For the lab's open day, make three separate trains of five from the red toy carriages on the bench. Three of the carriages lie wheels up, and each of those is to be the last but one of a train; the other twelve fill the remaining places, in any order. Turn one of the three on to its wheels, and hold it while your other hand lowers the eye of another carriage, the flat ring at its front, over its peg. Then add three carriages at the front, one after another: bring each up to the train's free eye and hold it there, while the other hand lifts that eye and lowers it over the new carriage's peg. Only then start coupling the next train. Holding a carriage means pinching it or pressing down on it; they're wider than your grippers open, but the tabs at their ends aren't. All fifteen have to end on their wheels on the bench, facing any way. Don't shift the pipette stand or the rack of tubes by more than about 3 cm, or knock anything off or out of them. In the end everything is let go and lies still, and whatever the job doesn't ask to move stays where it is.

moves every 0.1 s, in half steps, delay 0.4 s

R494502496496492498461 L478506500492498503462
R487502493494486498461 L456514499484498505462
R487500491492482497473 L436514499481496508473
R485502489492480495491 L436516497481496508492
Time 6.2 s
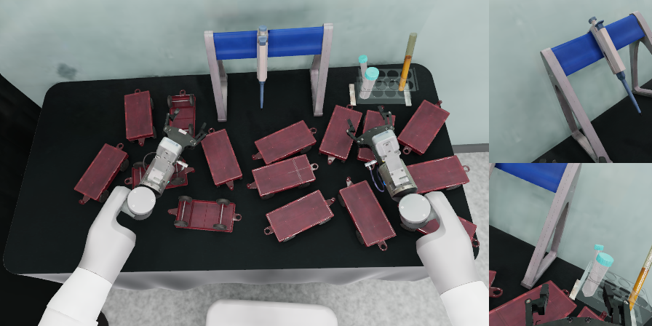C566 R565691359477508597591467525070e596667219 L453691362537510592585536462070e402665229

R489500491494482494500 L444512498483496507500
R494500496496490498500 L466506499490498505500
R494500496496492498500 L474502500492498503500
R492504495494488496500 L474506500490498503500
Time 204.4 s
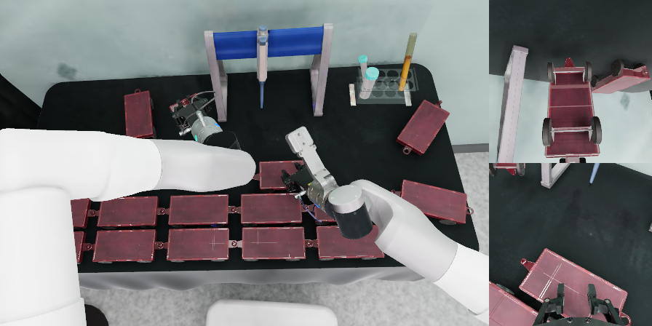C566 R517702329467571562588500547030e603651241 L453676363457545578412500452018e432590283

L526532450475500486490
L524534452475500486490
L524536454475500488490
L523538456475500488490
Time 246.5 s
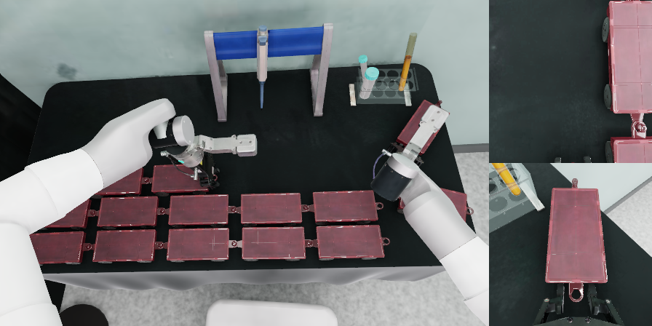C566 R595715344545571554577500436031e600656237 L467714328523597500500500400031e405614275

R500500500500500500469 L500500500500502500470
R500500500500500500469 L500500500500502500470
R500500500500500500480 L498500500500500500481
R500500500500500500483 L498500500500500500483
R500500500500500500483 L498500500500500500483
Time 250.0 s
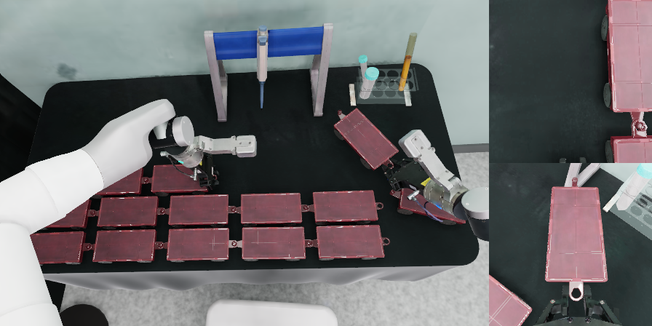C566 R575700329466568565581485557018e625627217 L467714328523597500500500400018e405614275

R450492508500478502490
R452492508498480502490
R438494505496474502490
R442494507498478502490
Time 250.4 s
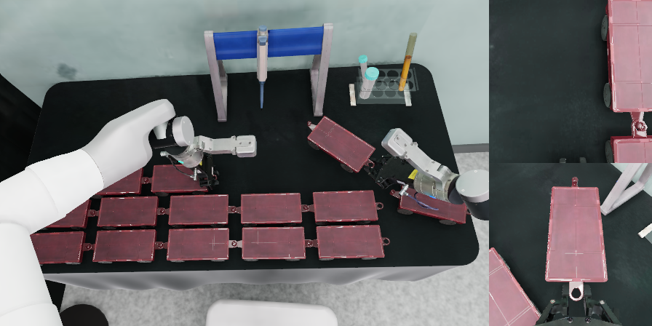C566 R563701329449568553563488577018e622632223 L467714328523597500500500400018e405614275

R442494509498478502490
R434494505496472500490
R442492507498476502490
R442492509498478502490e467518543
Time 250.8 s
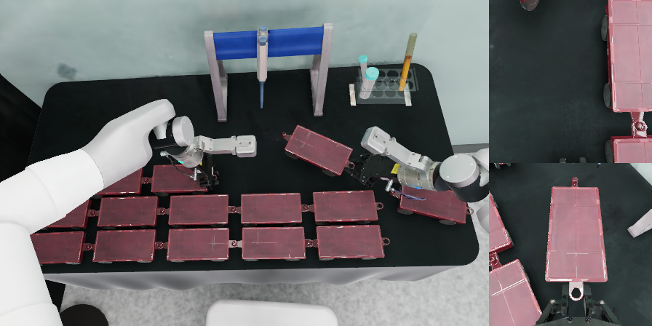C566 R552701329440569541549491587018e618635231 L467714328523597500500500400018e405614275

R434496505496472500490
R438490507496478502490
R444492508498478500490
R436496503496472500490
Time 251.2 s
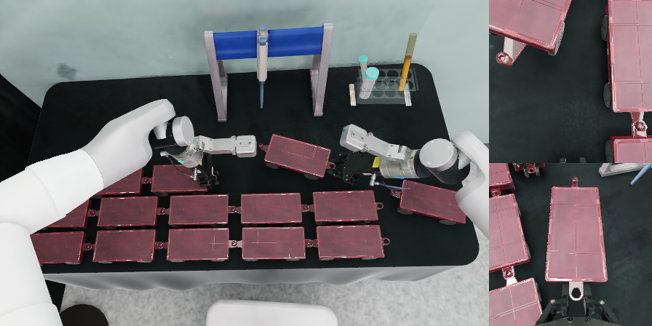C566 R541701329434570527533494594018e613638239 L467714328523597500500500400018e405614275

R440494505496476500490
R454518508498484500490
R456542507500486500490
R464538501498490500490
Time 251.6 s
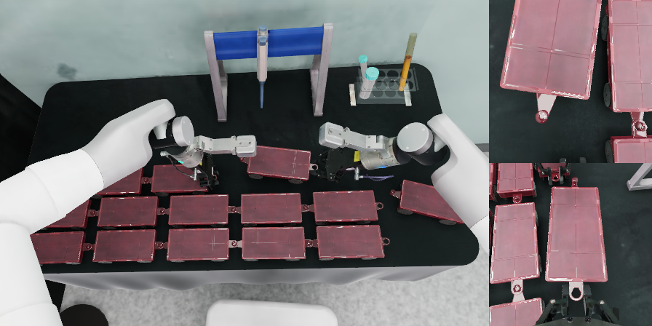C566 R529701329430570512515498599018e606641248 L467714328523597500500500400018e405614275

R478536502
R488544505
R490540501
R492524499
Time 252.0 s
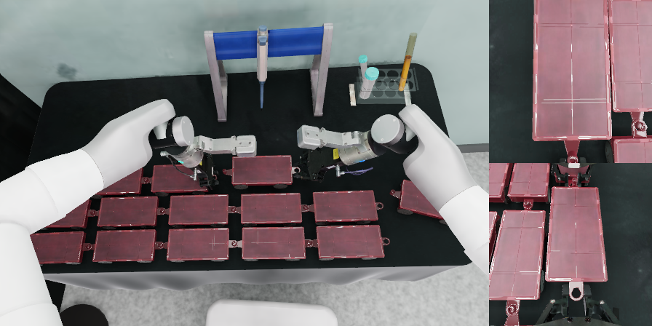C566 R520706329429571502502500600018e597643256 L467714328523597500500500400018e405614275

R496508502e497492508 L502488500500500494490
R498502502e501490508 L502478500501500486490
R502498504 L504472502501500486490
R502498506 L504472500499500490490
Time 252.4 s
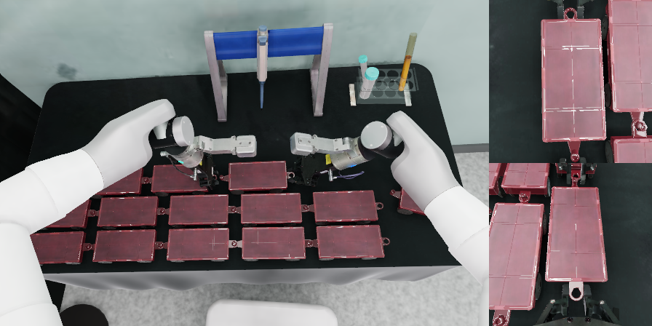C566 R518714329429571501501500600018e593645257 L467714328523597500500500400018e404614275

R500498504 L516480499
L518490501
L522496500
L516496499
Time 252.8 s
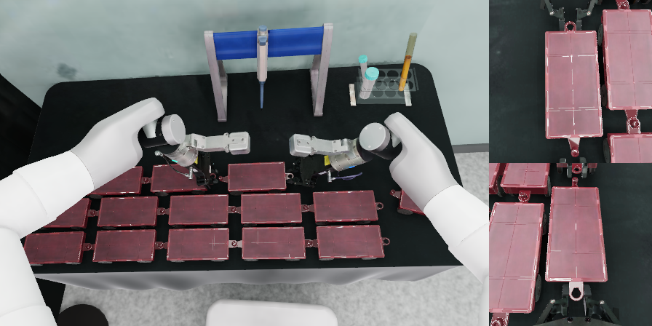C566 R517715329429571501501500600018e593644258 L467711328530595500499500400018e402613273

L516500499
L516502501
L520502498
L512504501
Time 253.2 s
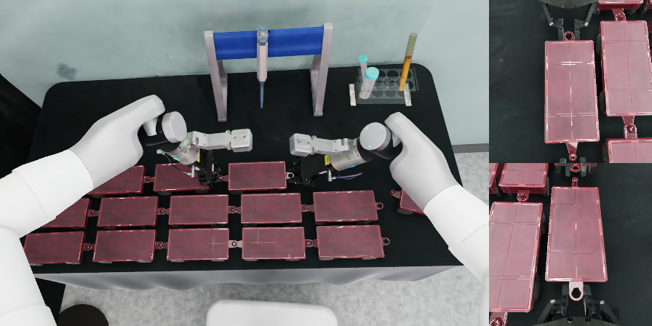C566 R517715329429571501501500600018e593644258 L469709328531595499499500400018e402613274

Re502490506 L506506500
Re502490506 L504504500
L504500500
L504498502
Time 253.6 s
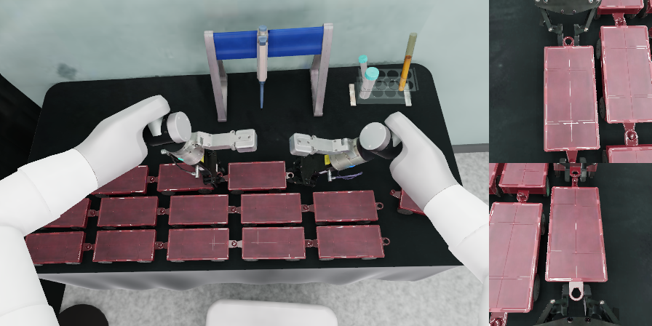C566 R517714329429571501501500600018e593644258 L471709328531595499499500400018e403613274

L504498502
hold
hold
hold
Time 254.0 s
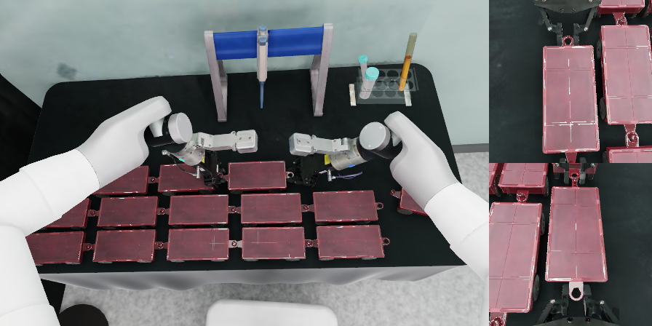C566 R517714329429571501501499600018e593643259 L471710328531595499499500400018e403614274

hold
hold
hold
hold
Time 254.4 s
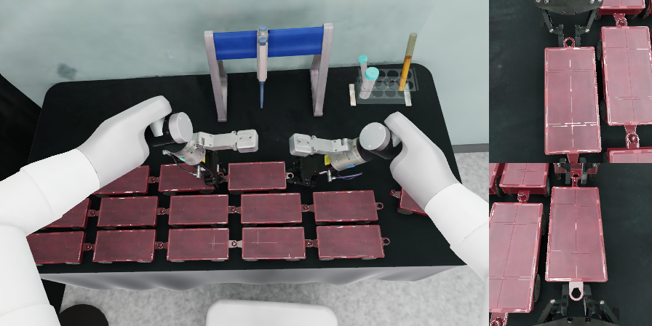C566 R517715329429571501501500600018e593643259 L472710328531595499499500400018e404614275

L500506498
L500510498
L500514498
L498516498
L498516498
L498520496
L498514496
L498510496
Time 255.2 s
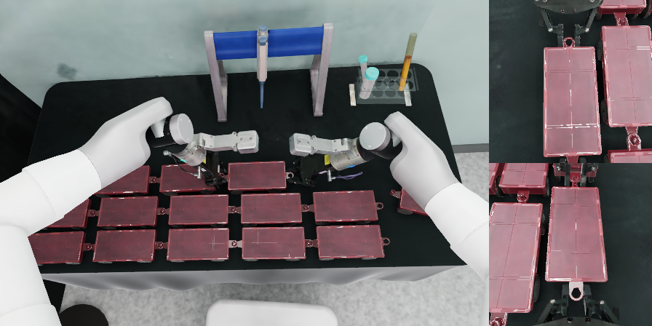C566 R517714329429571501501500600018e593643259 L472711328532595500499500400018e404614275

L498506496
L498506496
L498504496
L498504496
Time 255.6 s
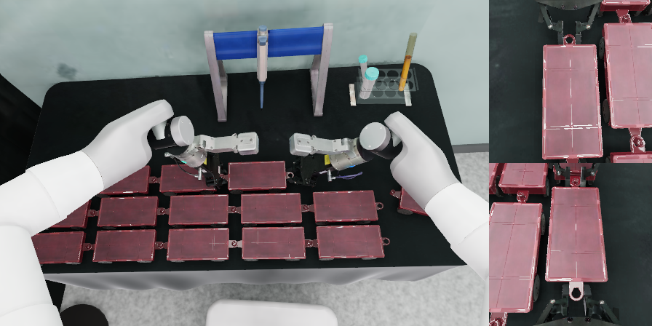C566 R517714329429571501501500600018e593643259 L472713328532595500499500400018e404615275

L498504496
L498504498
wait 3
R500500500500500500514 L500500500500500500514
R500500500500500500514 L500500500500500500514
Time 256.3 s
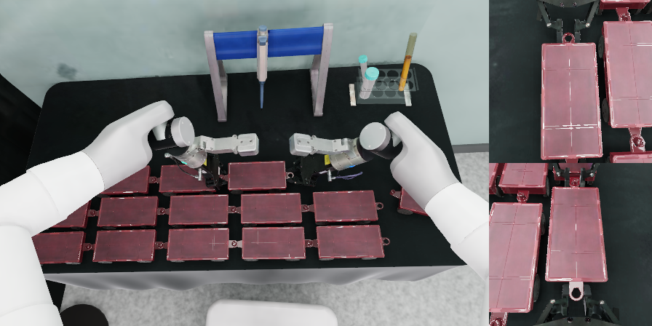C566 R517714329429571501501500600018e593643259 L472714328532595500499500400018e404616275

R500500500500500500512 L500500500500500500513
hold
R506478500 L502476502
R512456499 L504454502
R540454497 L528454504504500500500
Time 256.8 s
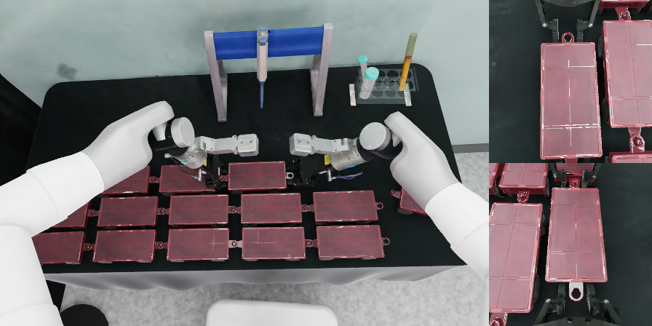C566 R517714329429570501501500600029e593643259 L472714328532595499499500400029e404615275

R561466491500502498500 L552466504508498501500
R559480491 L556478498
R557490487500504498500 L554486498504502500500
R565498483500504498500 L552494502506500502500
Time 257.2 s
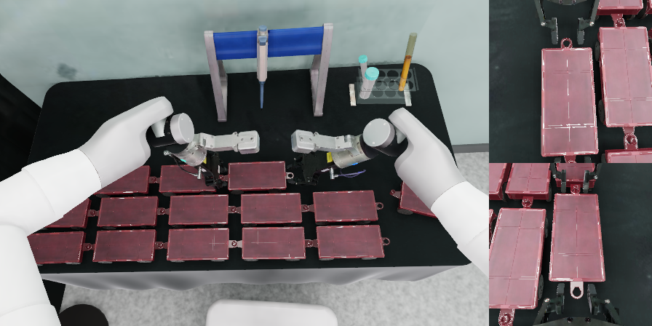C566 R519709328429570501501500600030e596641258 L473709328531595499499500400031e404614275

R575504480500506496500 L558496499
R549502486 L540498495
R549502486 L532498499504500500500
R559502483500502498500e528478476 L532498503506498502500
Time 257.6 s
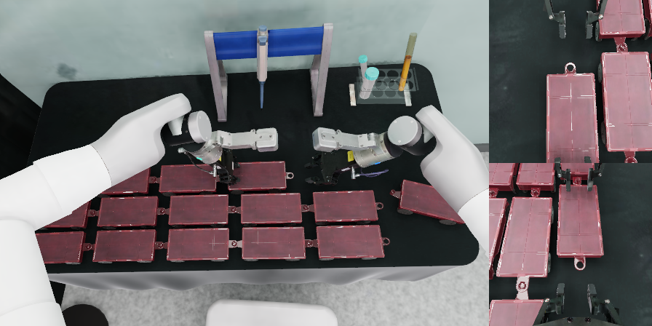C566 R530705326430571502502500600030e603638253 L483706328530595504500504400031e408613277

R577504482500506496500e534474471 L544498497
R551502486 L532498497502502500500
R551502486500504498500 L526498500504500502500
R559502481498504498500 L528498502
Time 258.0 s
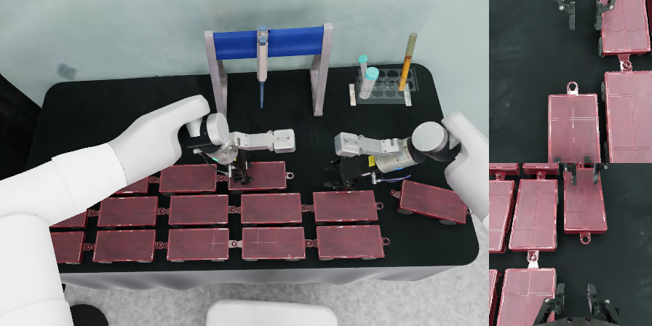C566 R541705323431572503504500600030e609635248 L490706328529595507500507400031e412614279

R577506480498506496500 L538498499504500502500
R551504488 L526498500e514514503
R551504488 L520498498504500500500e510514501
R561502483500504498500 L520500500
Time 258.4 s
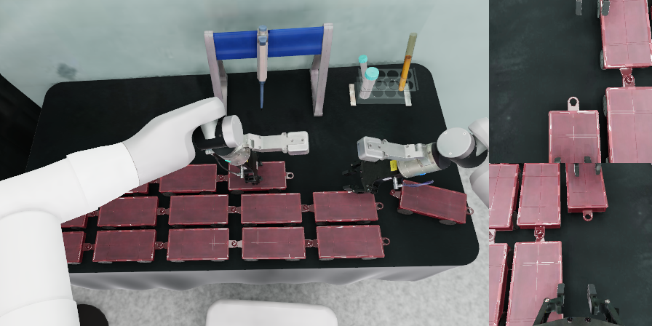C566 R553705320432573505507499600030e614632243 L497705328528595509500509400031e416615281

R579504482500506496500 L524498498504500502500
R553504486 L516498499
R551504488498504498500 L514498497
R561502483498506498500e513478487 L516500499502500500500
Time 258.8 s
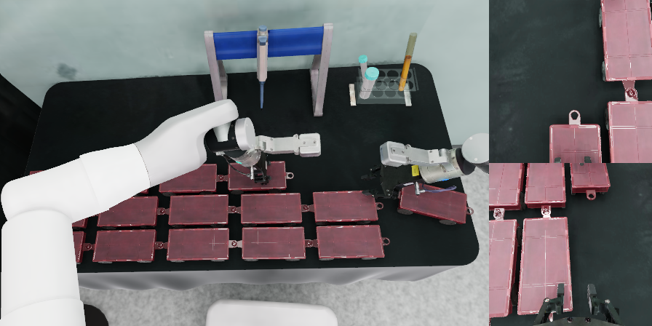C566 R564705317433574506508499600030e617630239 L502705328528595512500512401031e419617282

R579502482500508496500e515476483 L520498500504500502500
R555504488 L512498501
R551502488 L514498501504500500500
R561502481498504498500 L514498503
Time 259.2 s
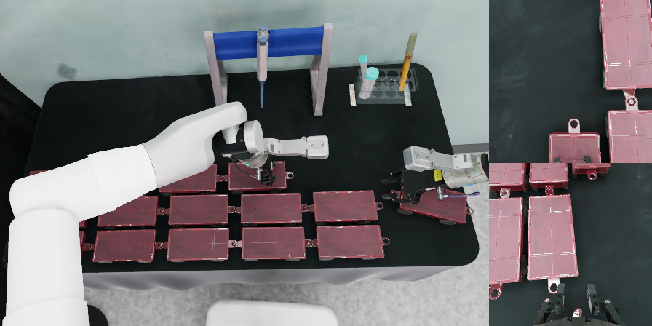C566 R575705314433574507511500599030e619627235 L505705328527595513499514401031e422617282

R581504480498508496500 L518498499504500502500
R553504486 L512498499
R551504486498504496500 L514498499
R561504481498504496500 L516498501502498502500
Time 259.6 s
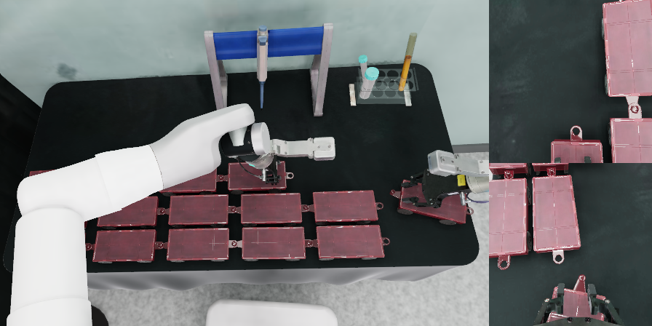C566 R587705311435575509513499599030e621625233 L508705328527595516499517401031e424618283

R579504480500508496500 L518498501504498502500
R553502486500506496500 L514498499
R551502486498508496500 L510500499502500500500
R561502483498510494500e504486498 L510502499
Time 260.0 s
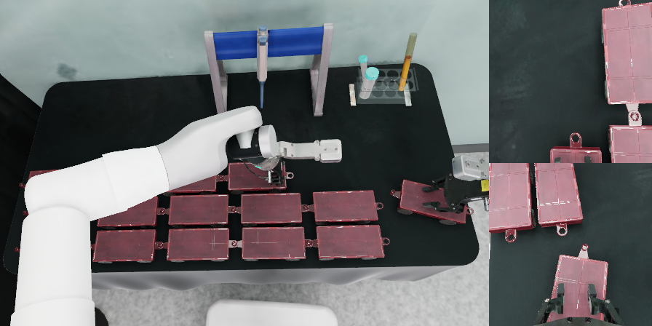C566 R598705308436577510515500599030e622623231 L510705328525595518499518402031e426618283

R571502482498512494500e504484498 L510502499504500502500
R555502488498508494500 L508500501e508490503
R541508491500508494500 L508500499e508490503
R535512491500508494500 L506500502504500500500
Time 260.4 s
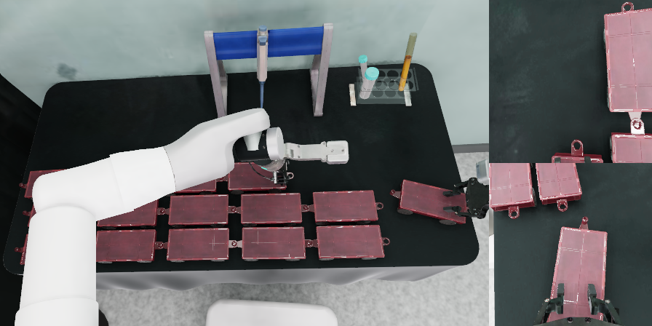C566 R609706305439578513520500598030e623623229 L513705328525595520500520402031e428619284

R533514487498506496500 L506500502
R527512490498506496500 L506502498
R519510492498506496500 L504500500502500502500
R513508493
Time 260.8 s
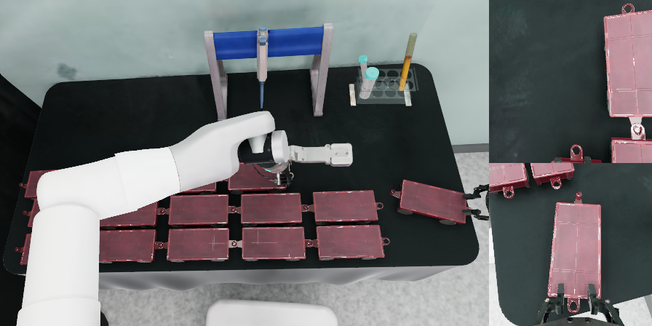C566 R619706303442580516526499597030e624621229 L515705328524595522500523403031e430618284

R508504493 L508502499
R506504496 L512504499504500502500e514492503
R504504496 L514504501506500502500e516492505
R504504498e499492508 L512502501506500504500
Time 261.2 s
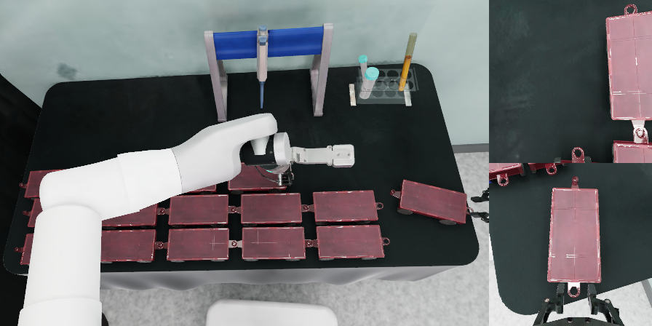C566 R623708302445581517529499596030e624621228 L515706329524594523500524403031e430619284

R504504498e499490508 L510500499
R504500500 L506502500
hold
hold
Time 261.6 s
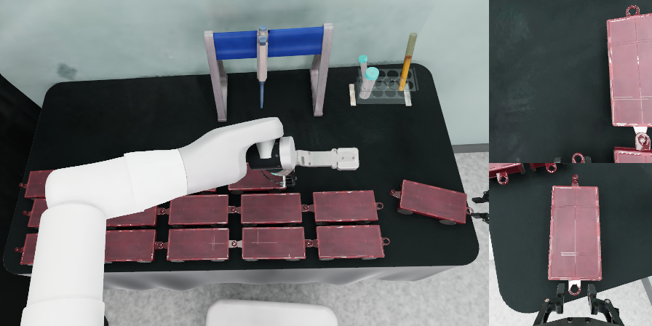C566 R624708302445581517530500596030e624621228 L517706329523594526499527404031e433618284

hold
hold
hold
hold
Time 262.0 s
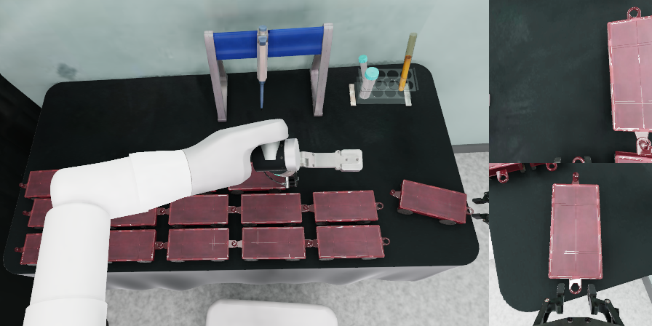C566 R624708301445582517530500596030e624620229 L519707329522594527499528404031e434618285

hold
R498506500 L496516500
R498510500 L494530498
R498512500 L494534498
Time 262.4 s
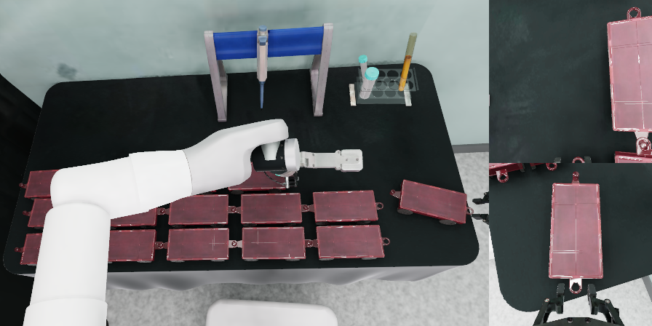C566 R624708301445582517530500595030e624620229 L519707329522594527499528404031e434619285

R498516500 L494528498
R498518498 L496522500
R498514498 L496516500
R498514498 L498508502
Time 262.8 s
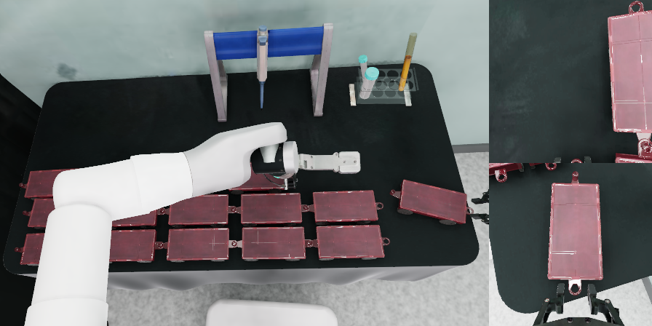C566 R624709302445582518530500595030e624620229 L518710328522594527500527404031e434620284

R498516500
R498512498
R498510498
R498512498
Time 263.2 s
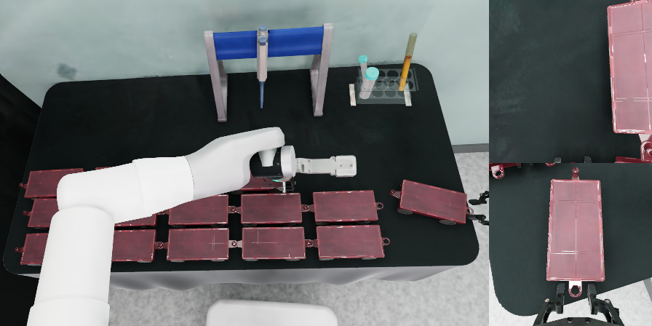C566 R624712302445582518530499595030e623621230 L517714328522594526500527404031e434622284

R498512498e495498514 Le502488502
R500510498e495496514 Le502488504
R502506498
hold
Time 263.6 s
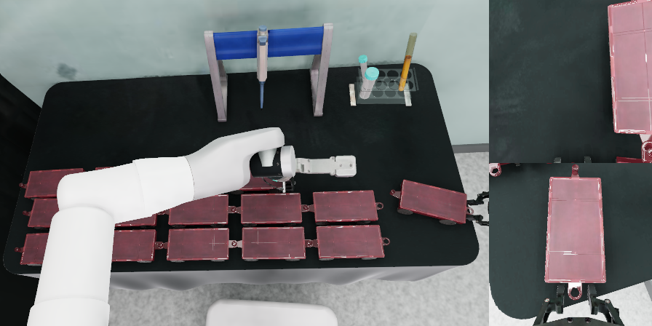C566 R623714302445582518530499595030e623622231 L517714329522594527500527404031e434622284

hold
hold
R500500500500500500469 L500500498500500498469
R500500500500500500469 L500500500500500498469
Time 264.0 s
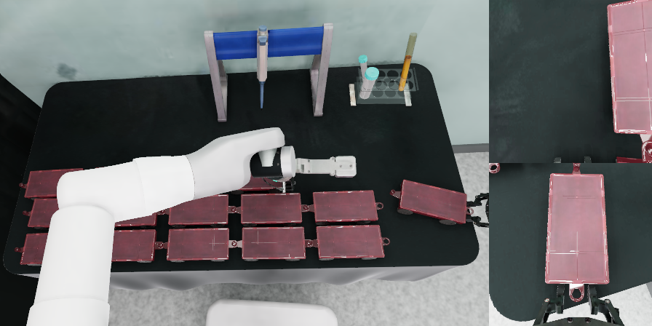C566 R623715302445582517530500595030e622622233 L517714329522594527499528404031e435621284

R500500500500500500481 L498500498500500500481
R500500500500500500483 L500500498500500500483
R500500500500500500483 L500500500500500500483
R500500500500500500483 L498500500500500500483
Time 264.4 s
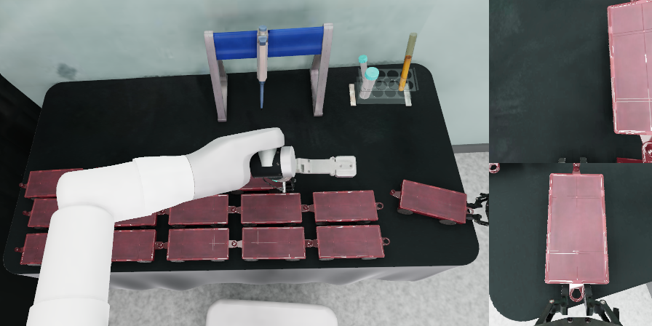C566 R623715302445582517530500595019e622621233 L517714329523594527499528404019e435621284

R500480500
R500458500
R496436504
R489426511500498500490
R489444511
R470470522504498502490
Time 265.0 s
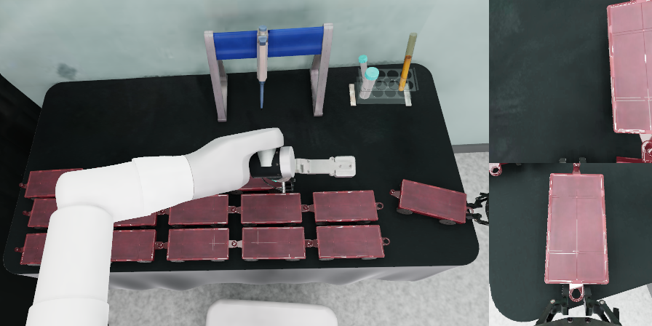C566 R623713302445582517530500596018e623620232 L517714329523594527499528404018e434621284

R448488526502496500490
R438490531500494500490
R436492533500494502490
R437496537502494502490
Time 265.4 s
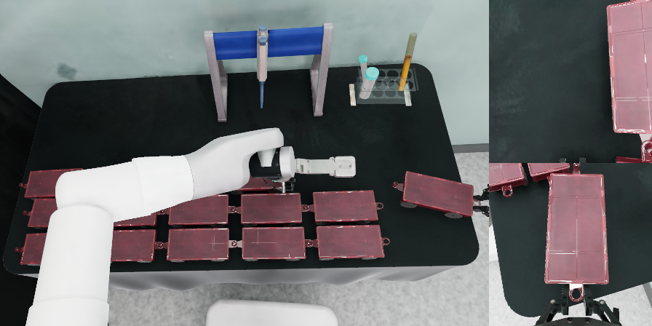C566 R620702303445582516529500596018e625615228 L517714328523594527499528404018e434621284

R438498533502494500490 Le506490504
R436496533500492500490 Le506488504
R434496533500492500490
R436496533502492500490
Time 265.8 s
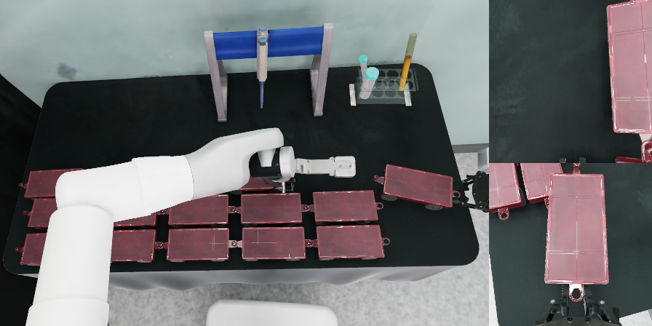C566 R609701309444582514526501597018e624615230 L517714328523594527499528404018e434621284

R438496533502492500490e485494535
R437496535500490500490e481494542
R440498533500490500490
R440498533500488500490
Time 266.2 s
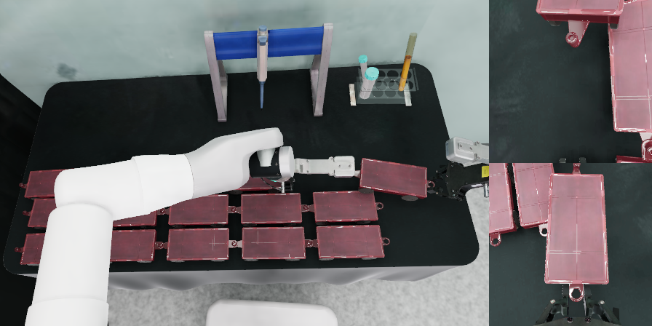C566 R596701315444582512521500598018e622616236 L517714329523594527499528404018e435620284

R438500533500486500490
R438498533500486500490
R450520526502486500490
R456544522502486500490
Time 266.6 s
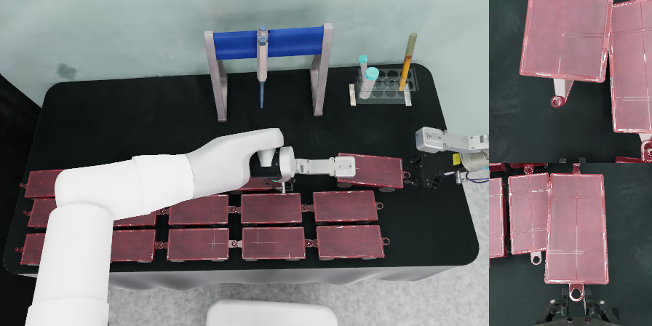C566 R583701322443582508514500599018e618616244 L517714328523594527499528404018e435620284

R467548511500490500490
R480548504
R494550500
R498540496
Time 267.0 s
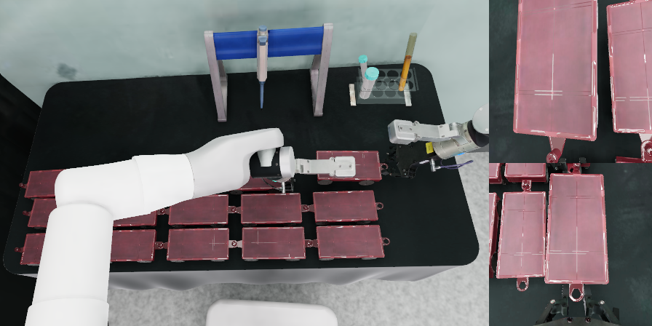C566 R572703328442582503504499600018e612618252 L517714328523594527499528404018e435619285

R498526496
R500510500e493496509 L502490500500500494490
R502506500e495492508 L502478500499502486490
R504500502 L500472500499502486490
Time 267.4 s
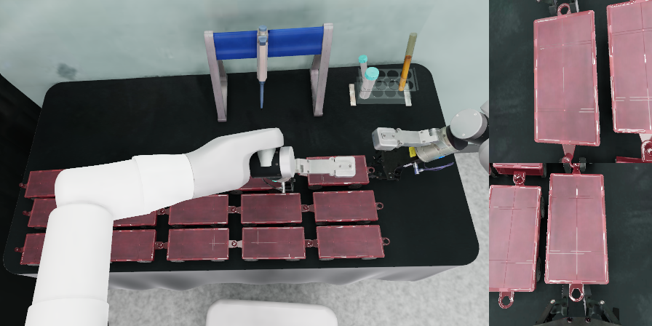C566 R568713329442582501501499600018e606623257 L517714328523594527499528404018e435619284

L498472502499500490490
L510482499
L516492501
L518498499
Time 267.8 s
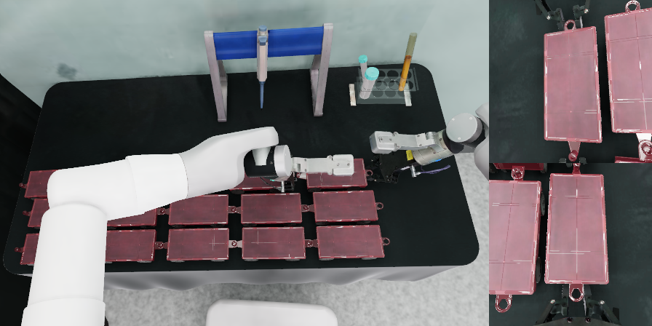C566 R568715329442582501501499600018e605623258 L518712328528592526500528404018e432619284

L510500497
L508502497
L512504499
L514504499
